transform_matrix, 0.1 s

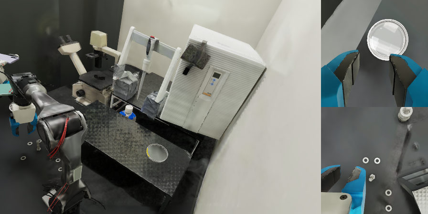R 124 95 116, 11 34 -93, 89 -45 -6, 29. L 251 382 97, 28 13 -95, 39 -92 -1, 44. Camera -242 -525 782, 82 19 -54, 38 -88 27
right matrix: 0.442 0.890 0.110 0.124 0.825 -0.452 0.339 0.095 0.352 -0.059 -0.934 0.116; gripper: 0.029
left matrix: 0.879 0.386 0.281 0.251 0.364 -0.922 0.129 0.382 0.309 -0.011 -0.951 0.097; gripper: 0.044

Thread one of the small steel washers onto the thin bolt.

right matrix: 0.430 0.901 0.059 0.104 0.879 -0.433 0.200 0.082 0.206 -0.034 -0.978 0.084
left matrix: 0.879 0.391 0.273 0.250 0.369 -0.920 0.130 0.383 0.302 -0.014 -0.953 0.097
